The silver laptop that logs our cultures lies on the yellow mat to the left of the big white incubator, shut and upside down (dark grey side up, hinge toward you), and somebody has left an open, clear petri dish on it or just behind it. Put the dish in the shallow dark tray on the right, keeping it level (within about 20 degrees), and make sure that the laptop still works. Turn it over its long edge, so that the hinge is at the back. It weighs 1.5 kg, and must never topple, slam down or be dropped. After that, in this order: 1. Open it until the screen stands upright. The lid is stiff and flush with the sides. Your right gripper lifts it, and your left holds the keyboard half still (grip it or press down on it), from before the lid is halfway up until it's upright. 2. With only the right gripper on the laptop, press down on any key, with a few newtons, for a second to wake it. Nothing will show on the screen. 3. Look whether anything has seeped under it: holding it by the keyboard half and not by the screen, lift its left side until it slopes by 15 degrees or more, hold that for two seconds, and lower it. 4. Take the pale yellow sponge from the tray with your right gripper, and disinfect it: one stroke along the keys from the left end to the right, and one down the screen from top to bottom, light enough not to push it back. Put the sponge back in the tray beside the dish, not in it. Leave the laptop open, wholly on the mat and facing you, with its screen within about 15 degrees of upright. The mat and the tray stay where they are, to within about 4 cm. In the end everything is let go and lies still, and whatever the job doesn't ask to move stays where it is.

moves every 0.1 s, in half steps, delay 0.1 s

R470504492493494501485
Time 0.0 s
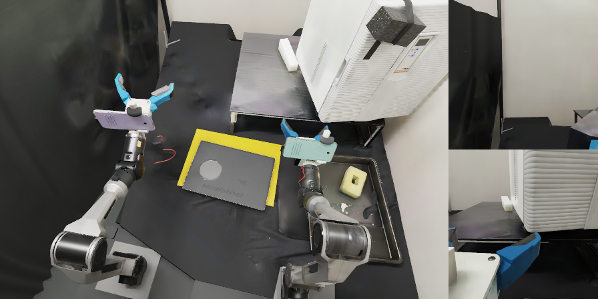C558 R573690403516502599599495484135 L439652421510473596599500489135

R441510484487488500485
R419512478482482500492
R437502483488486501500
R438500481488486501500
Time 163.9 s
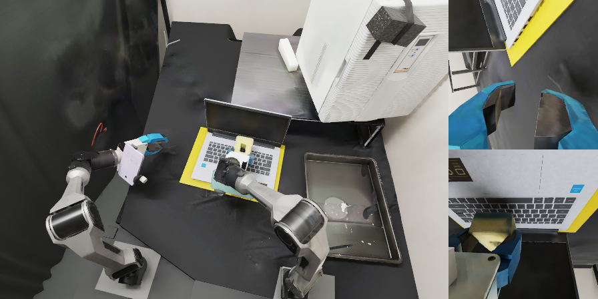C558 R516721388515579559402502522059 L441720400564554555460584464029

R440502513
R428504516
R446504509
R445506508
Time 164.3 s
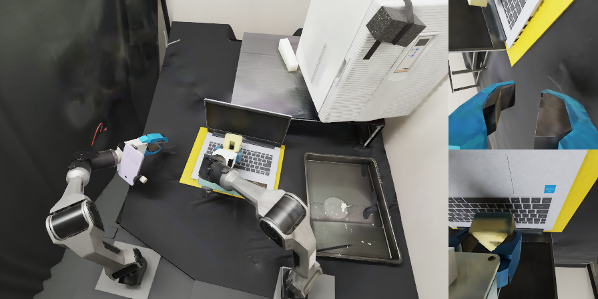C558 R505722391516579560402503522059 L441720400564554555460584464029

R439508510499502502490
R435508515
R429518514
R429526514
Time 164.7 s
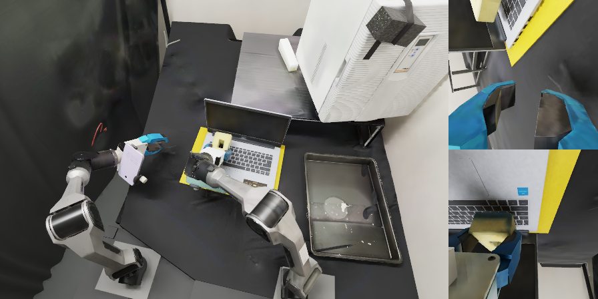C558 R494723394515579560403502523059 L441720400564554555460584464029

R445530508
R462532504
R487530500
R500526500
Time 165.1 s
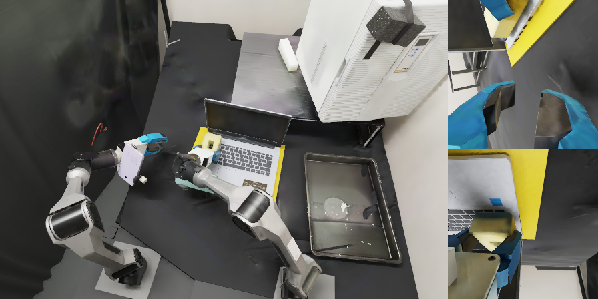C558 R485729395515579560402502522059 L441720400564554555460584464029

R522518495
R539514493
R564508487
R587506482
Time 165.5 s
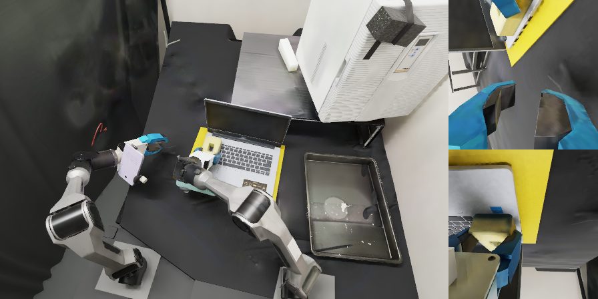C558 R486732394514579560402501521059 L441720400564554555460584464029

R583508485499506497490
R589508486499506497490
R595508484499506497490
R588508483
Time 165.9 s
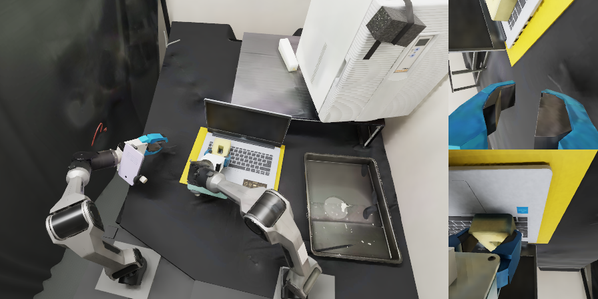C558 R497731392514579560402501521059 L441720400564554555460584464029

R595508484
R598510481
R588508483
R592508481
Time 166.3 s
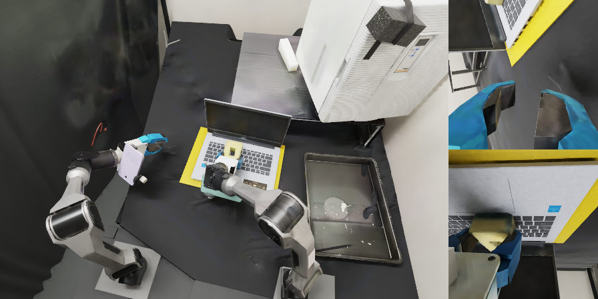C558 R509731389514578560402501521059 L441720400564554555460584464029

R597508479
R586508480
R591508478497504496490
R594510477
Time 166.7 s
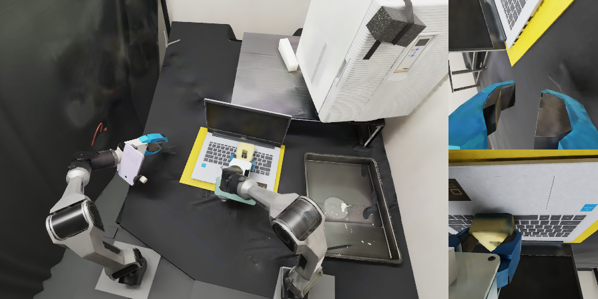C558 R521731386514578560402501522059 L441720400564554555460584464029

R584508479
R589508477
R593508474
R582508478
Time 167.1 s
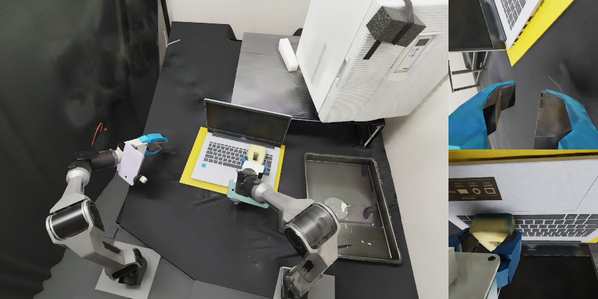C558 R532731384514579560403500523059 L441720400564554555460584464029

R571490479
R560472483
R530440488
R500416496
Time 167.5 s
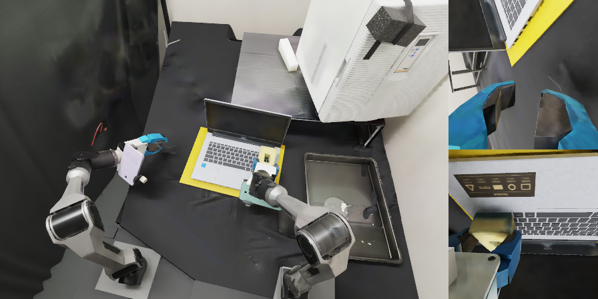C558 R542729381515579559403502523059 L441720400564554555460584464029

R471392506
R451382509
R440378508
R439380506
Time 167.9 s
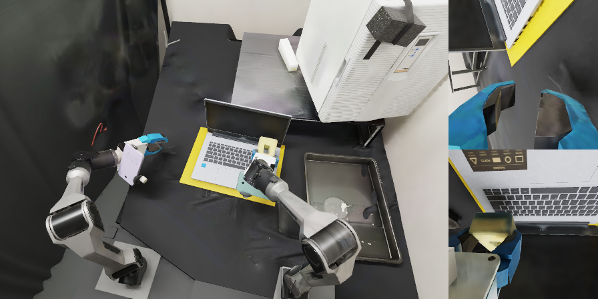C558 R538713384516579559403502524059 L441720400564554555460584464029

R451390509500498500490
R462406515
R474428516
R480440517
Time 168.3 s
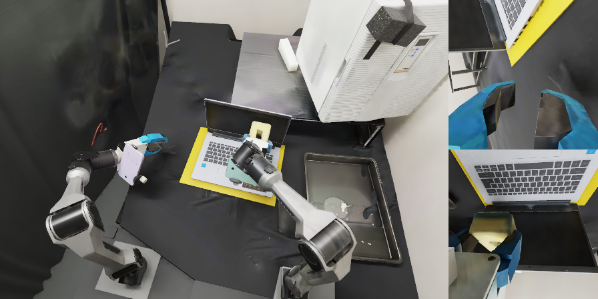C558 R529694387516578560403501524059 L441720400564554555460584464029

R488466510
R495486502
hold
hold
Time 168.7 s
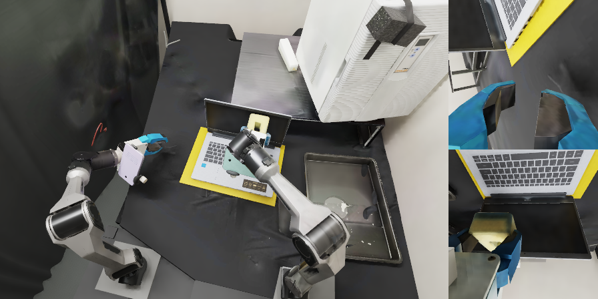C558 R528688389516579560403502524059 L441720400564554555460584464029

hold
hold
hold
hold
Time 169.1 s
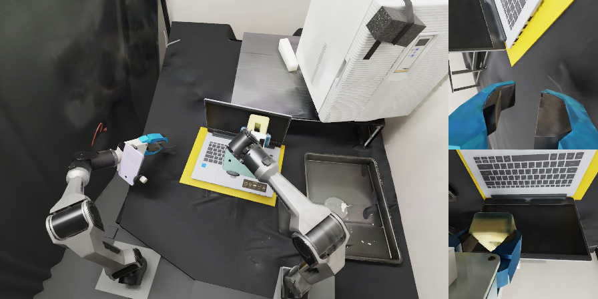C558 R528688388516579559403502523059 L441720400564554555460584464029

hold
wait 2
R503498508
R504498515
R505498518502500501490
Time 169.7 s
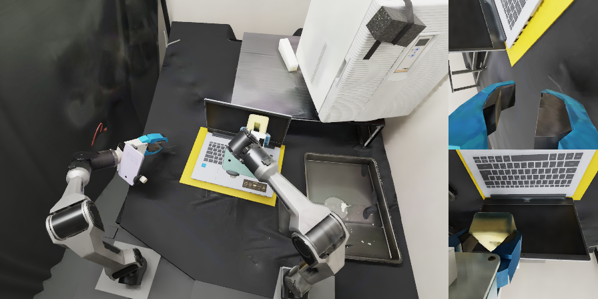C558 R527688389516579559403502522059 L441720400564554555460584464029

R508498515
R509498518
R507496521
R505496521
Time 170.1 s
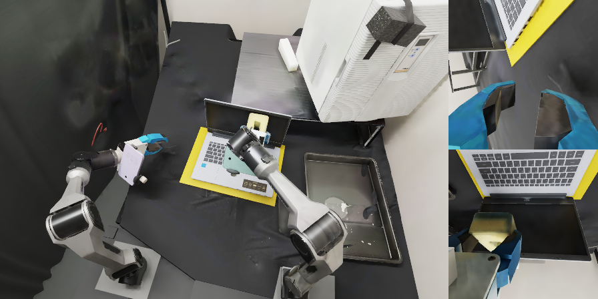C558 R527688390516579559403503522059 L441720400564554555460584464029

R504496520
R504496515
R502496514
R501496512
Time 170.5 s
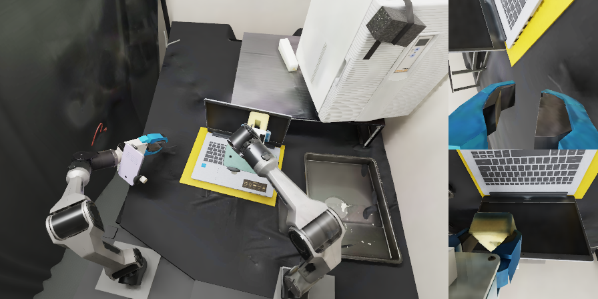C558 R528689392516579559403503523059 L441720400564554555460584464029

R500496509
R500496509
R500496509
R501496507
R502498505
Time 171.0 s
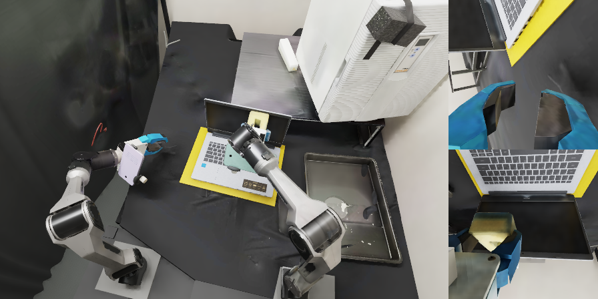C558 R528688393516579559403502522058 L441720400564554555460584464029

hold
hold
hold
hold
